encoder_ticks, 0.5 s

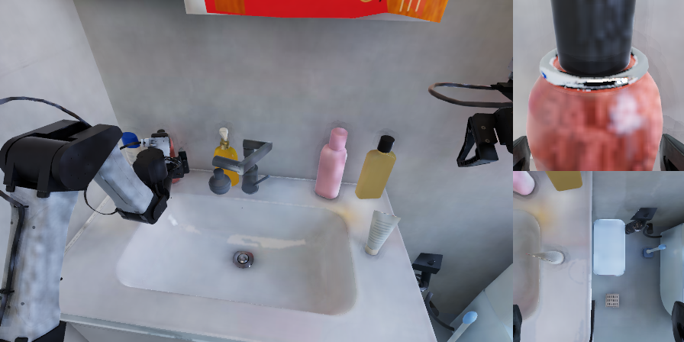R joints -13 78 97 -84 -5 -11, 278 -360 307, 44 -1 -90, -2 -100 0, 98. L joints -8 130 55 71 -21 -2, 545 298 91, 97 24 -7, 24 -97 1, 83. Camera -79 -21 554, 77 7 -63, 8 -100 0
1897,2937,3155,1097,1989,1922,98,1961,3532,2676,2856,1804,2023,83

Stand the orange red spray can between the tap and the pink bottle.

1897,2937,3155,1097,1989,1922,98,1961,3532,2676,2851,1806,2026,43
